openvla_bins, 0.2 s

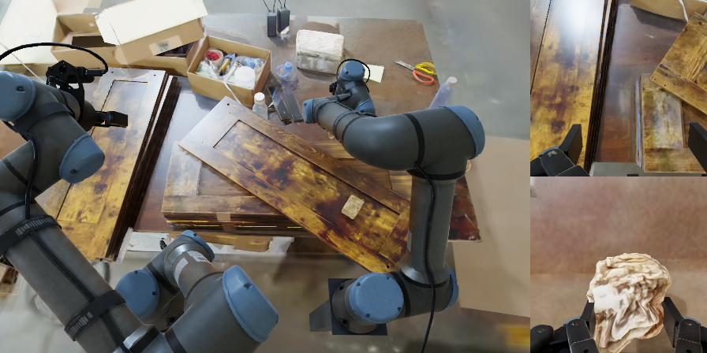R 285 -195 1308, 1 46 89, 100 0 -2, 58. L -394 -131 805, 1 -3 100, 100 0 -1, 88. Camera 1174, -2 -46 -89

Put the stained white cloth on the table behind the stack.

130 151 158 128 128 128 52 128 128 128 128 128 128 255
